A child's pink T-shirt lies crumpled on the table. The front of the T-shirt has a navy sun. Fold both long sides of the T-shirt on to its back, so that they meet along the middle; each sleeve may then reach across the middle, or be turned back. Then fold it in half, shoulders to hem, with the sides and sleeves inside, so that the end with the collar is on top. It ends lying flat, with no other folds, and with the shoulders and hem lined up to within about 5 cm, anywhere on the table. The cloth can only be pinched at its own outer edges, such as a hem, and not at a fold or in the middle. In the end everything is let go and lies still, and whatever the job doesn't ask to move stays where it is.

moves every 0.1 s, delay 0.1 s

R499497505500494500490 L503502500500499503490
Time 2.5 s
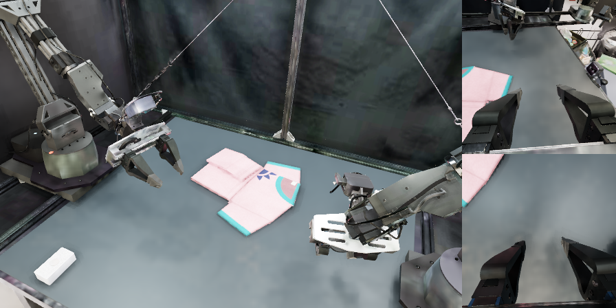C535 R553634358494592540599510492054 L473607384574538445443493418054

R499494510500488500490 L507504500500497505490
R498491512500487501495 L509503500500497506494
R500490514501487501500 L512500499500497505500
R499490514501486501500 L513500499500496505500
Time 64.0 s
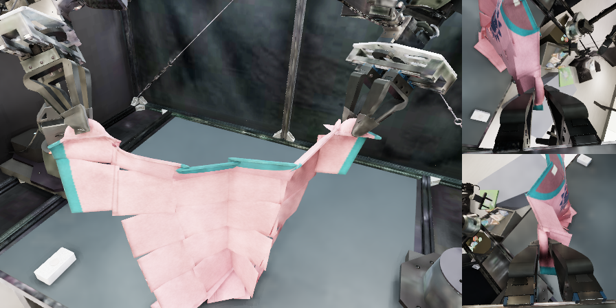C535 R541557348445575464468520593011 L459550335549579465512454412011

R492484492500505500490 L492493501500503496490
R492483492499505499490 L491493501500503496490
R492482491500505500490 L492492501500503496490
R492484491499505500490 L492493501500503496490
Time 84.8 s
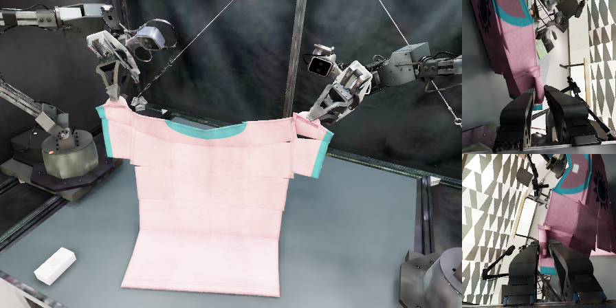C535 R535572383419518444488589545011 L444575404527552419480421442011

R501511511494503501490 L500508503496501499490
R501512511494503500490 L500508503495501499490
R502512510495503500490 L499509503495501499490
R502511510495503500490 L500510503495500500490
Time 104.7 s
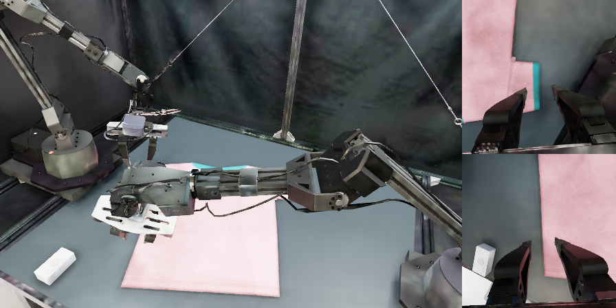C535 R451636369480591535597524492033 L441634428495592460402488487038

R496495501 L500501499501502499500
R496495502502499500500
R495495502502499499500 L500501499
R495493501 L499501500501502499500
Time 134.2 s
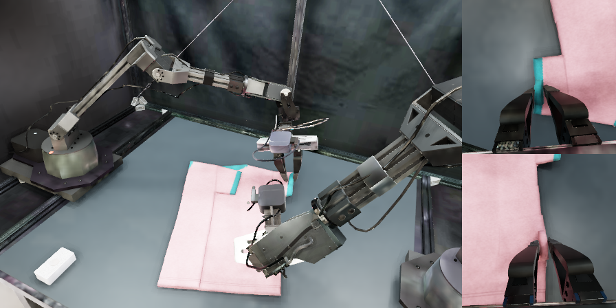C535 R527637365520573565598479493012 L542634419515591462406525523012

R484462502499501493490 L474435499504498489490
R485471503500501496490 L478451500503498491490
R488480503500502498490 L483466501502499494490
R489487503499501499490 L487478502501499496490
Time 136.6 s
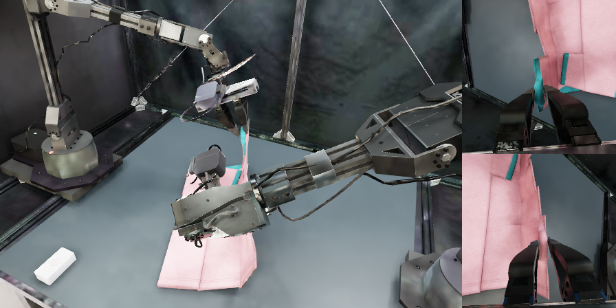C535 R510618366539566564588453494012 L510602421539587471412545517011

R487495505500500499490 L485503501500498497490
R487495505500500499490 L484505501500499497490
R488495505500500499490 L485505501500499497490
R487494505500500499490 L485505501500499497490
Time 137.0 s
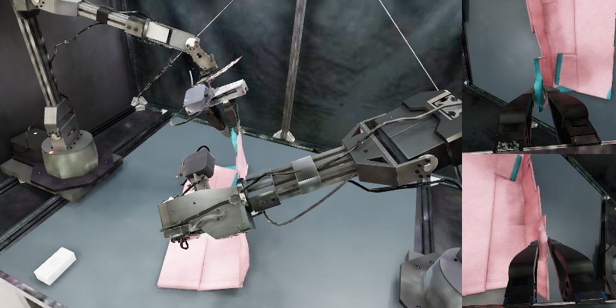C535 R506618366541564564586450495011 L504604421542586472413547515011

R488495505 L486504501
R488496505500501500490 L487507501500499498490
R488497505500501500490 L488510501499498498490
R489499506500501499490 L488511502499498497490
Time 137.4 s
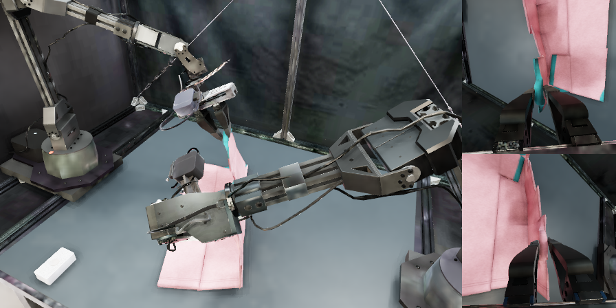C535 R503618366543563564584447495011 L499606421545585473414550514011

R488498505500500499490 L487511502499498497490
R488498505 L488512503500498498490
R488497505500500500490 L488512503500498498490
R488497505 L488512503
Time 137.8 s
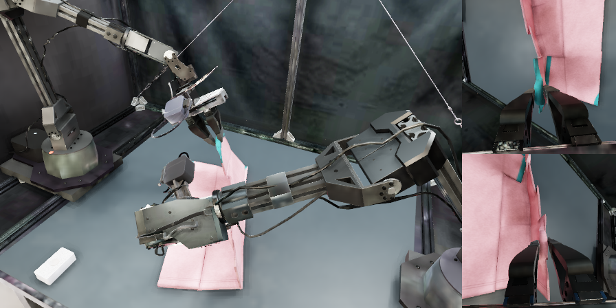C535 R500620367546561564582443496011 L495609421548584473416552513011

R490499505500501500490 L490513503499498498490
R491500506500501500490 L491514503499498498490
R492500506500501499490 L491516504499498498490
R492501505500500499490 L490517504499497498490
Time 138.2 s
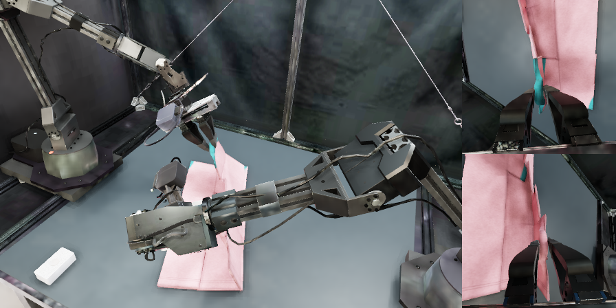C535 R498623367548560564580440496011 L491613421550582473417555513011

R492500505 L491516505499497498490
R492499505500500500490 L492515505499497499490
R492499505 L492515505499497499490
R493497505 L494513505500497500490
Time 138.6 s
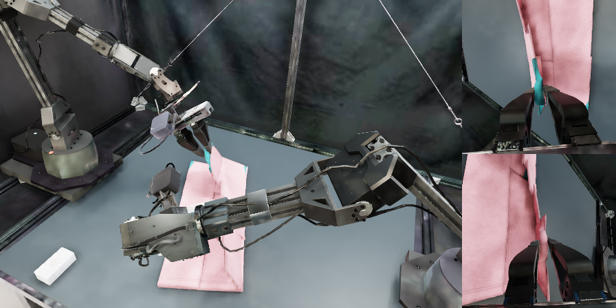C535 R497625367550558564578438497011 L488618421553580473419557511011

R494497506500501501490 L495512505500497500490
R494497505 L494512504
R494498504500501501490 L494513503499498500490
R494497505500500501490 L494512503
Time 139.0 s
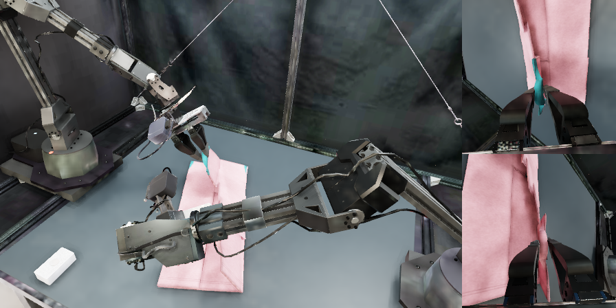C535 R496627367551558564577436497011 L487621421554580473419558509011

R495497505 L495511504499498500490
R495496505500501501490 L496511505
R495496505 L496512505499498500490
R495495505 L495513505
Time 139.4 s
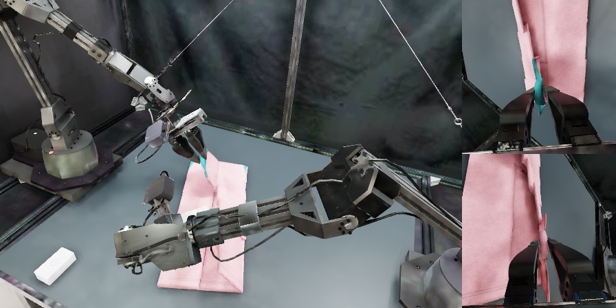C535 R495629367552557564575434497011 L486623421556578473421560509011

R495495505 L495512505499497501490
R495495505500500502490 L495513504499497502490
R496494505 L495512504500498502490
R496494505 L495513503500498503490
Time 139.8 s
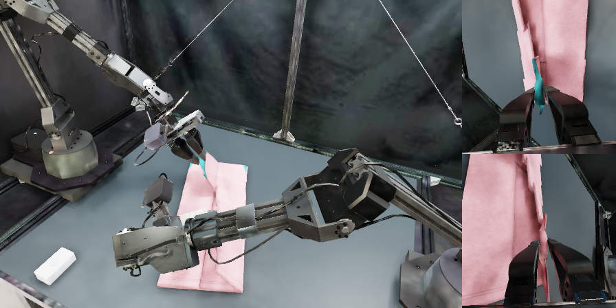C535 R495630367552556564575434497011 L485624422558577473422562508011

R495494505501501502490 L495512504500498502490
R495495505 L495512503
R496494505 L495512502
R496493505500500502490 L495512502
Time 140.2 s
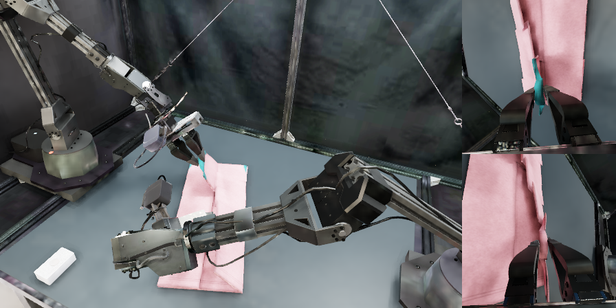C535 R494631367553555564574433496011 L484625422559576474422562507011

R496494505 L495513503
R495494505 L495513503
R495494505 L494513502499499502490
R495494505500501502490 L494513503
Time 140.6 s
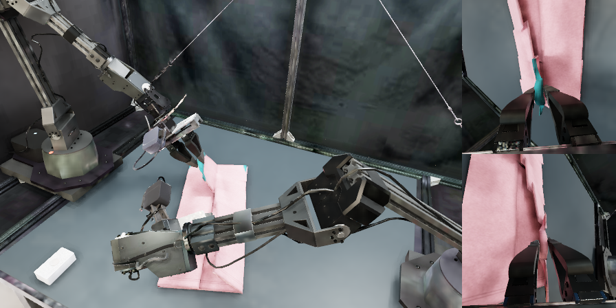C535 R494631367553555564574432497011 L484626422559576473422563507011

R496494504 L495512504499498503490
R497493505 L496510504499498503490
R496492505 L496509504500499503490
R496492505 L496509504500499503490
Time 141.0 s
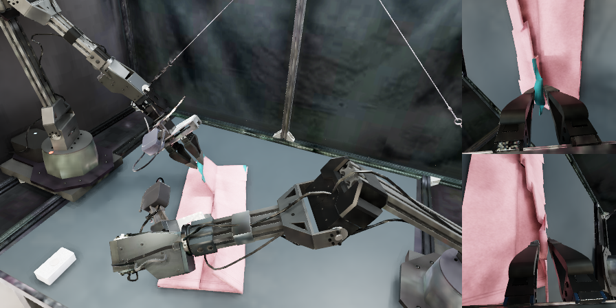C535 R494632367554555564573432497011 L484627422560576473423563506011

R497492505 L496509504500499503490
R497493504 L496509503500499503490
R498494502 L497507502
R498495501 L498504501
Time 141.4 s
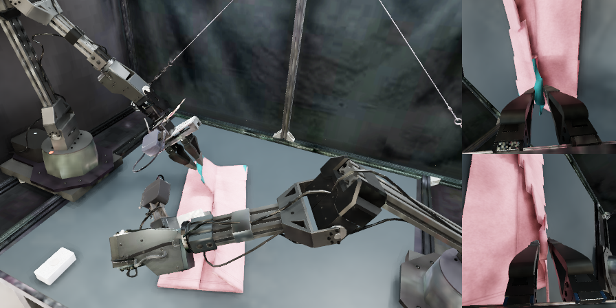C535 R494631368554555564574433496011 L483629422558577473422562506011

R498496501 L499502501
R499496500
R499496500
R499497500
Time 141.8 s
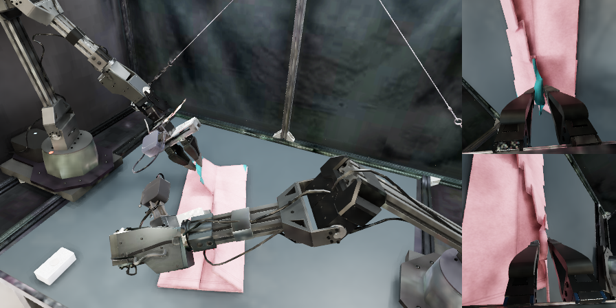C535 R493631369553556564574433496011 L482629423558577474421561506011

hold
hold
hold
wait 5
R501502500500500500527 L500502500500500500527
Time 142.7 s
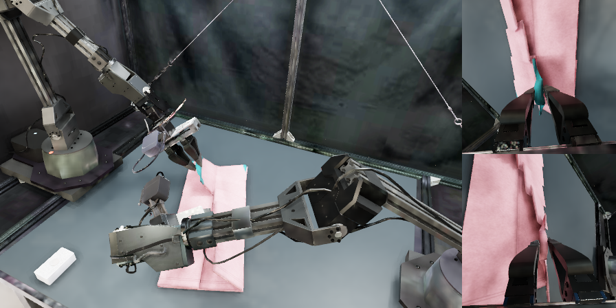C535 R493630369553556564575434496011 L482629423558577474421561506011

R500504499500500500527 L500504500500500500527
R499502498500500500520 L498502500500500500520
R498501496 L495498502
R497496498500499500500 L495496502500498500500
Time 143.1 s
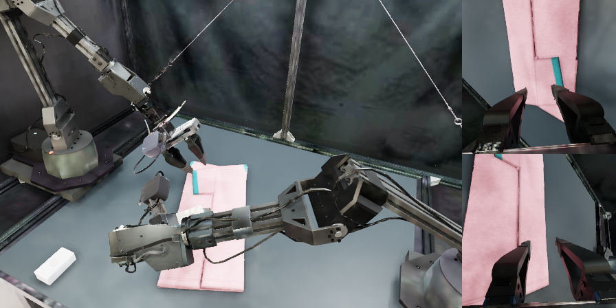C535 R493630369553556564575434496037 L482630423558577474421561506037

R497493499 L497493502501497498500
R496489500499498499500 L497493502502497498500
R496486501 L497493500502497498500
R496486501500498500500 L497493498502498498500
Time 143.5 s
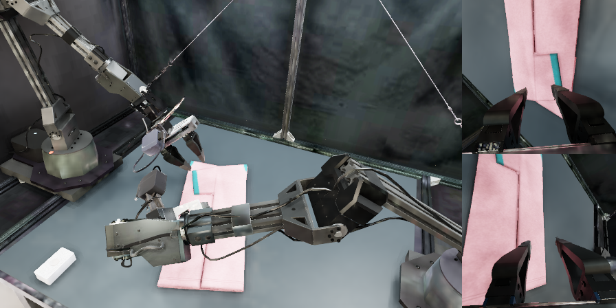C535 R492626369552556564575434498037 L481629424559577477421561502037

R497488502 L498493498502499497500
R499490506499495502500 L498494499502498499500
R501491510498492502500 L497495500503496500500
R502491512497490502500 L497495500505496500500
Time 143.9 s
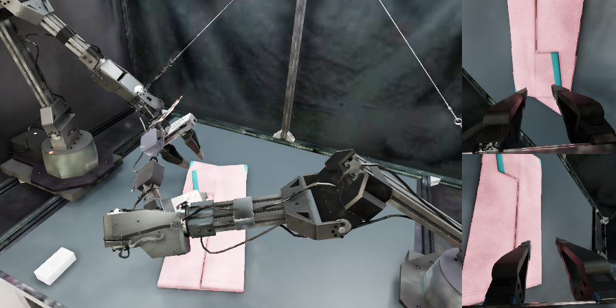C535 R491621370549558566576435501037 L480627425561577481421561498037

R504493513497490501500 L498494501506497500500
R505497511498493501500 L499493501506500499500
R505498512498493501500 L502493502505500498500
R505498513497491500500 L504493502502497497500
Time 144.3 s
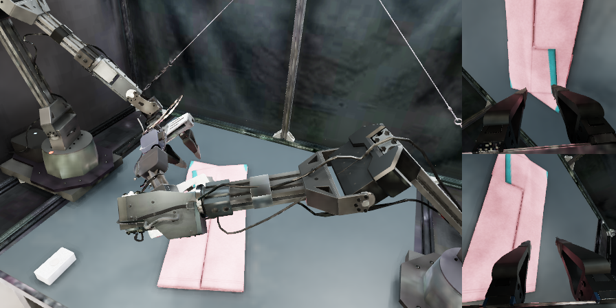C535 R491618374539561569578438511037 L478627426559580488419559493037

R505497514497490501500 L504494503501495496500
R505496514497490501500 L504494504501495496500
R504499510498493500500 L503495501501498496500
R505501511498493500493 L502497501500499497493
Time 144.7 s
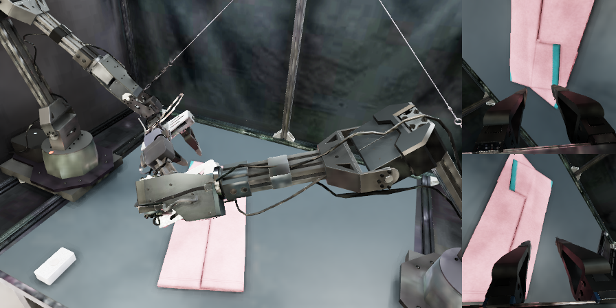C535 R492614378530565570578441522037 L479627428561579494421560486037

R505502513497491500493 L502497501498498497493
R505501515497490501500 L502497502497495497500
R506500515497490501500 L502498504496494497500
R505503511498493500500 L502498504497496497500
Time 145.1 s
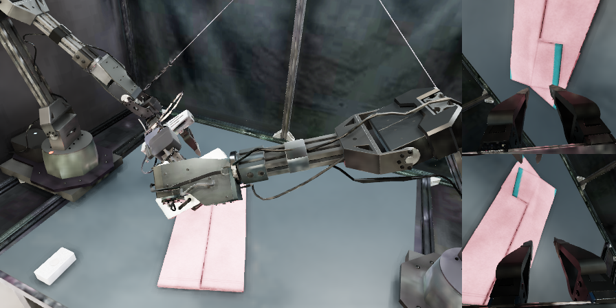C535 R493612383521567571576443531031 L479627429563578494423561481031

R505505512498493501500 L503498504497496498500
R506507513497491500500 L502499504497495498500
R506506515496490500500 L502500505496494498500
R506506516496490501500 L502501505496493498500
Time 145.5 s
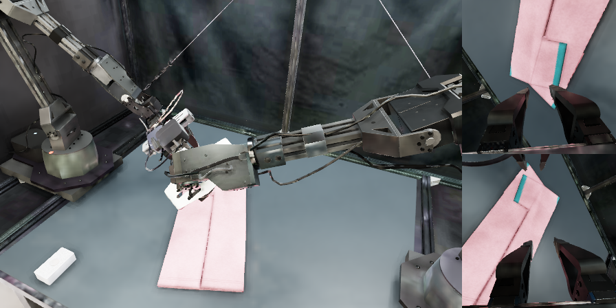C535 R494611387512569571574446540031 L480627430564576495425561473031

R505508511497493500500 L502501504497495498500
R505510511498493500500 L502502504497496499500
R505511511497491500500 L502502504497495499500
R505513513496490501500 L502502505496494499500
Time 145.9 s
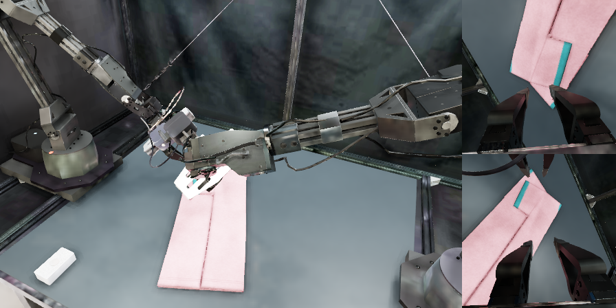C535 R495611393503572570571449549031 L480627432565576496428560465031

R506513515496490501500 L502502505495493499500
R506513511497493500500 L502502505497495499500
R505514509497492500500 L502502504497495498500
R504515509497491500500 L502502505496495498500
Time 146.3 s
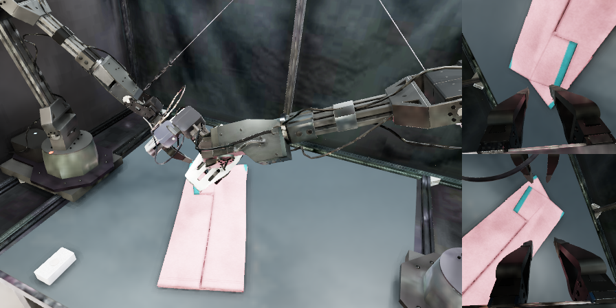C535 R496611398494573568567453557031 L480628433566575497431559457031

R505517512496490500500 L502502505495494498500
R506518513496490501500 L501503505495493499500
R506516509496493500500 L501502504496495499500
R505516508496493500500 L502502504497495498500
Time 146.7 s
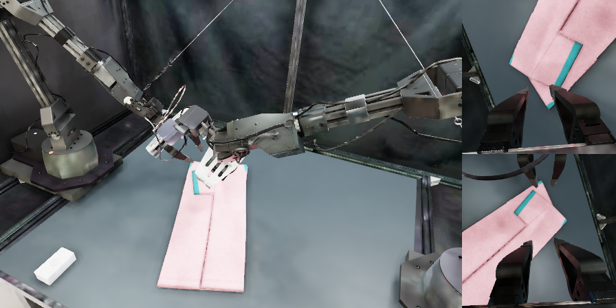C535 R497613403484575565561456566031 L481628435567574498436557449031

R505518508496491500500 L502502505497494498500
R505520510495490501500 L502502505496493497500
R506519513495491501500 L502503506496493497500
R505517508496494501500 L502502504498495498500
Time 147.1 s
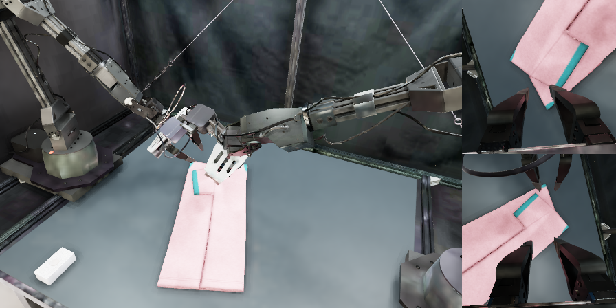C535 R498615407476576561554459573031 L481629436569573499441556442031

R504518506495493501500 L501502504498495498500
R504518507495491501500 L501502505497494498500
R505519509495491501500 L502502506496493497500
R506519511495491502500 L502502506496493497500
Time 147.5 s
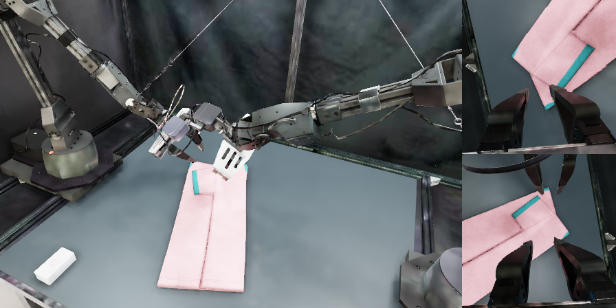C535 R499616411468577556547462579031 L482630438570571501446554435031

R504517507495494502500 L502502505498495498500
R503517506495494502500 L502502504497495498500
R504518507495492501500 L502502505496495497500
R504520508494491502500 L501502505496495497500
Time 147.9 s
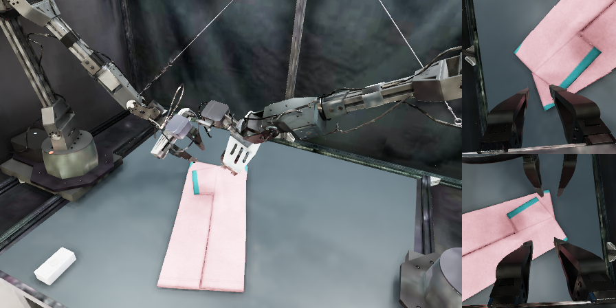C535 R500618416461577551540464585031 L482631439571570503453552429031

R506521511493492502500 L501502505496495497500
R504520506494495502500 L501501503497497498500
R503522506494496502500 L502500503497497497500
R502524506493493502500 L501501503496497497500
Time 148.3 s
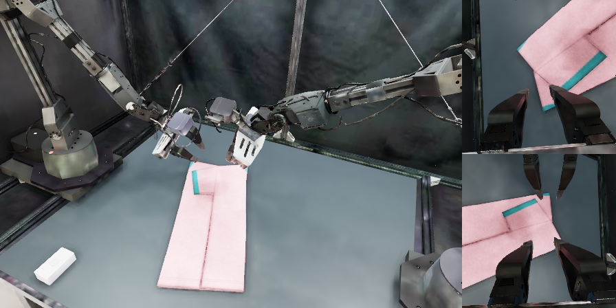C535 R502619421454577545531467589031 L482631440573568504459548423031

R503525509493492502500 L501501504495497497500
R504524513492495503500 L501502504495497498500
R501520510493498503500 L501501503497499498500
R501520509493497503500 L501501501496499499500
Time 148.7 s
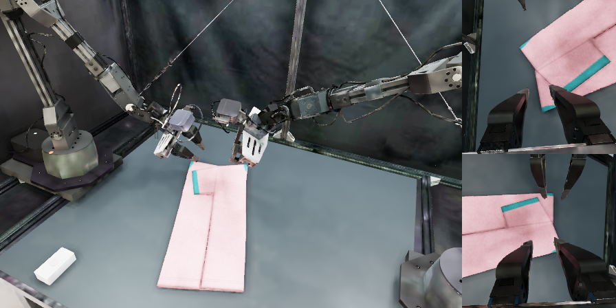C535 R503622425449578537521470593031 L483632442574567503464543417031

R500521509494494503500 L501501501495499499500
R502522512493494503500 L501501502494499499500
R504521514492494503500 L502500502494499499500
R502520510493496502500 L502499502496500499500
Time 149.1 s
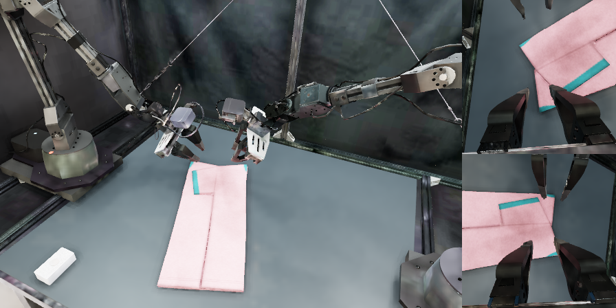C535 R504624429443577529511473596031 L482633442574567500468536413031

R501519509494496502500 L503498501496501499500
R500519508494495502500 L505498501496500499500
R501520508494495501500 L505497502496500499500
R502519508494496501500 L506496501496501498500
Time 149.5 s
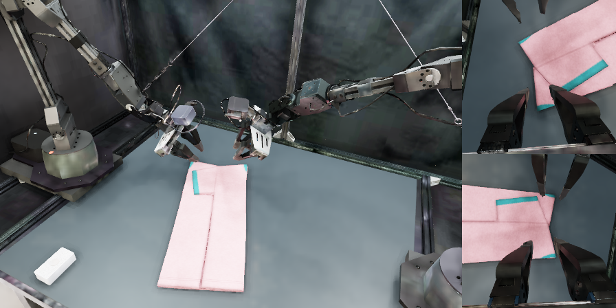C535 R505626433440577521504476597031 L482633443573568497469529409031

R501519508494496502500 L506496501496501498500
R500519506494496502500 L506497501497501498500
R500517504495498501500 L505496501
R500517503495498501500 L505497500498501499500
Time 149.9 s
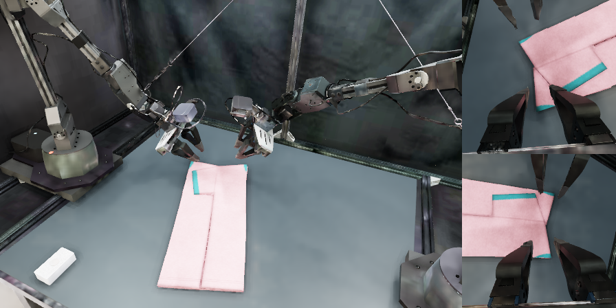C535 R506627436437576515498479598031 L482634443573568494470524408031

R499517503495498501500 L505496500497500499500
R500516503495498501500 L505496500
R500516504495498501500 L505496501499501499500
R500516503496498501500 L505496500498501499500
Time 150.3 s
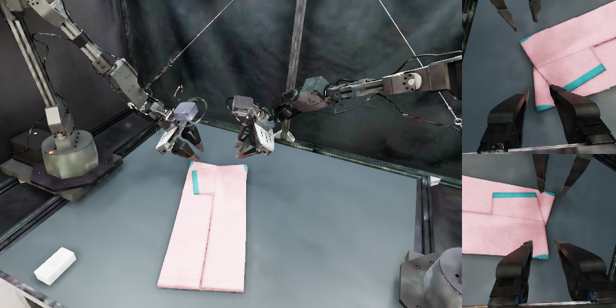C535 R506628438436576511493480598031 L482634443573568493471521407031

R499515502496499501500 L505497501
R500515502496499501500 L505496501499501499500
R499515501496499501500 L503498500
R499515501496499501500 L502498500498500500500
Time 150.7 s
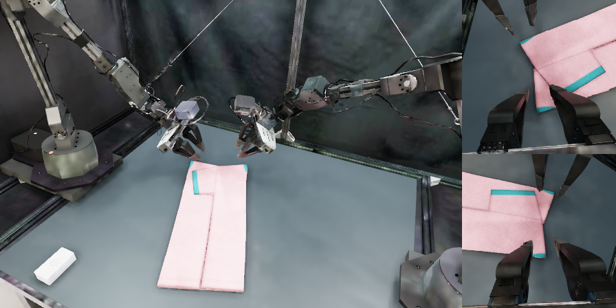C535 R507629439435576508490481598031 L483633444573568491471519406031

R498515501496499501500
R499514502496499501500 L501500501498500501500
R499515501496499501500 L500501501498500501500
R499515501496499501500 L500500501497500501500
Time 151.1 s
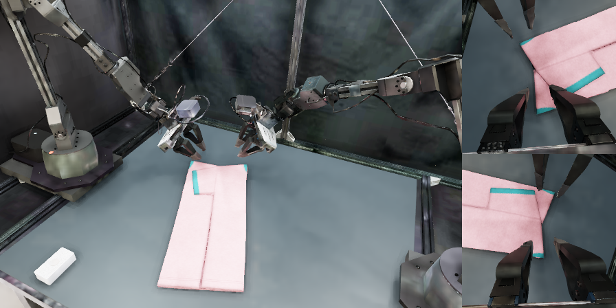C535 R507629441435576506488482598031 L483633444572568490471517406031

R499514502496499501500
R499515502496499501500 L500501500498499501500
R499515501496499501500
R498514500496500501500
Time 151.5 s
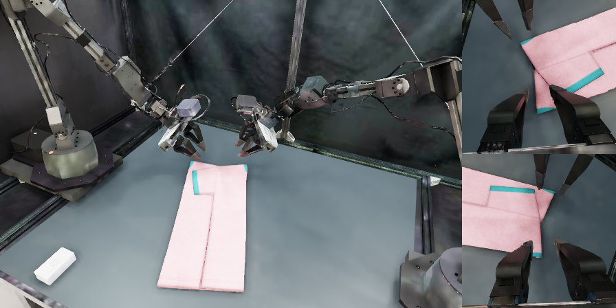C535 R508630442434575504485482597031 L483633444572568489471515405030

R498514499496501501500
R498513498496501500500
R498512498496502500500
R498513498496501500500
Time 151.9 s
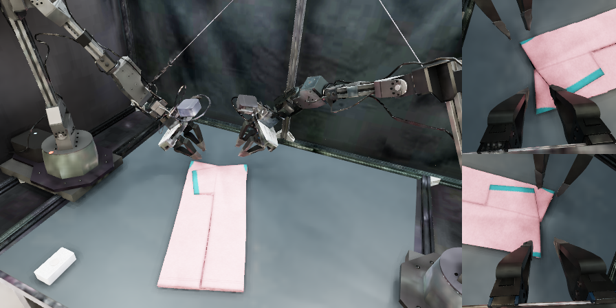C535 R508631442434575503484483597031 L483633444572569489472514405030

R498510498497501501500
R499505499
R500503500
R500502499
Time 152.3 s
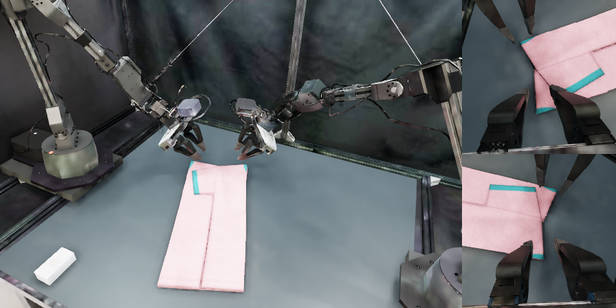C535 R507633442434575501485486598031 L483633444572569489472514405030

hold
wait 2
R498500497 L497500502
R496502495 L496500503499499500500
R494503493501498499500 L495502504
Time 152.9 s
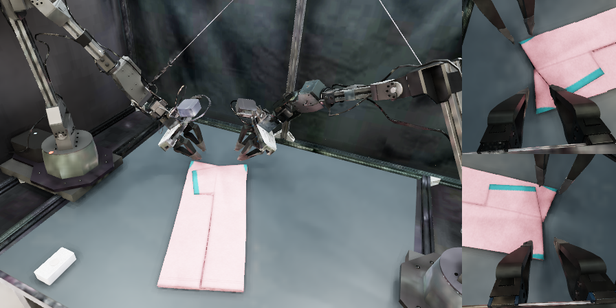C535 R507633442434575501486486598031 L483633444572569489471514405030

R493506493 L496505503
R493510492 L497509501
R493511494 L498512500
R494511495 L499512499
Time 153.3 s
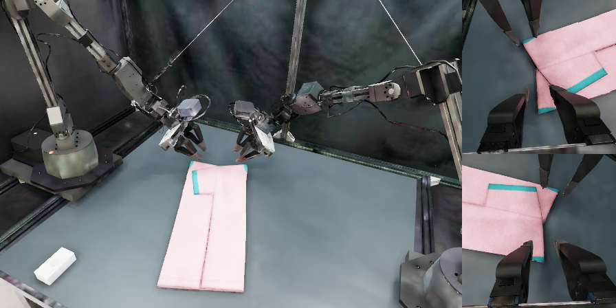C535 R506635441434575501485485598031 L484634445572568489472514405030

R494511496 L499511498
R494509495 L500510499
R493508496 L500510498
R493507496 L501509498
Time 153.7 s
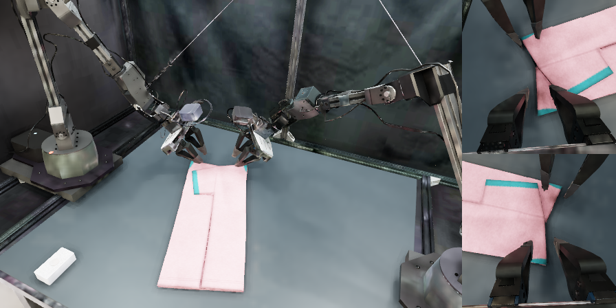C535 R505639441434575501485485598031 L484638445572569489473514405030

R493507497 L502507498
R492505497 L503506497
R491506497 L503507497
R491505497 L504506497
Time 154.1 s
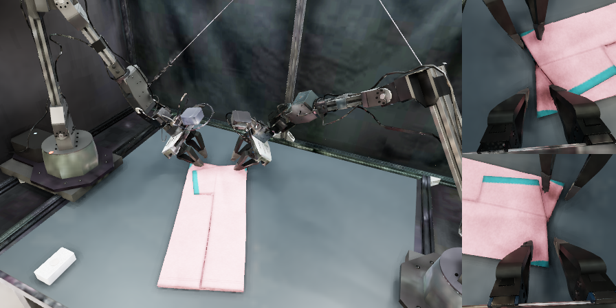C535 R504642441434575501485486598031 L484641445571569490474513404030

R493505496 L504506497
R494506496 L503505497
R495508494 L500504497
R495509494 L496504496
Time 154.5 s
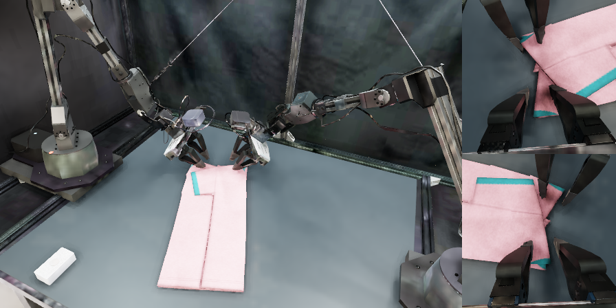C535 R504642442434575502486485598031 L486642446572568490474513404030

R496508493 L494501497
R496507493 L493500497
R497507493499498499470 L493500498501501502470
R497507493499498499470 L493501498500500502470
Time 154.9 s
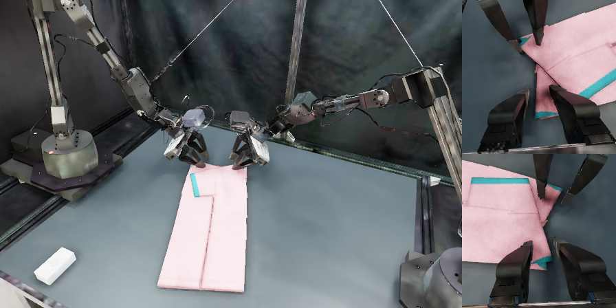C535 R503642442433574502486485598024 L486642445572568490474513404024

R497507493499498499484 L494501498500500501484
R497505494500499499489 L495501497500501500488
R498505494500499499489 L495501497500501500488
R498505495500499499489 L495501498500501500488
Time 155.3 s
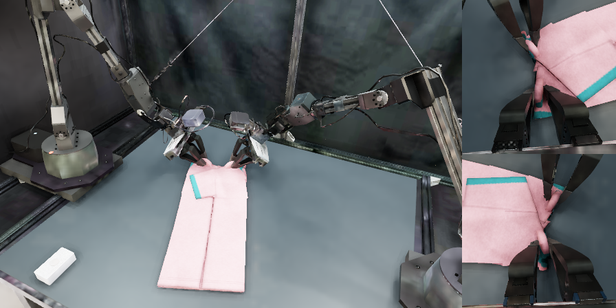C535 R503643442433574502486485598012 L485642445572569490474513404013

R499505494 L496500499
R499505494 L498500499
R499505494 L500501499
R499505494 L502502499
